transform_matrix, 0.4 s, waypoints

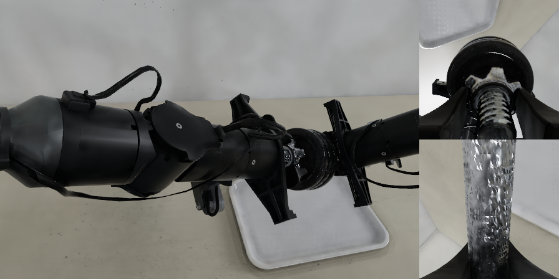R 340 -174 134, 31 67 -67, -84 -14 -53, 21. L 289 -120 202, 47 -69 -54, 87 26 43, 46. Camera 7 -10 487, 75 0 -66, -2 -100 -2
right matrix: 0.448 -0.839 0.308 0.340 -0.725 -0.140 0.674 -0.174 -0.522 -0.525 -0.672 0.134; gripper: 0.021
left matrix: 0.158 0.866 0.474 0.289 0.674 0.256 -0.693 -0.120 -0.722 0.429 -0.544 0.202; gripper: 0.046

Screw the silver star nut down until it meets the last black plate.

right matrix: 0.459 -0.828 0.321 0.344 -0.710 -0.125 0.693 -0.170 -0.534 -0.546 -0.646 0.147; gripper: 0.000
left matrix: 0.764 0.442 0.471 0.286 0.630 -0.347 -0.695 -0.123 -0.144 0.827 -0.544 0.203; gripper: 0.039
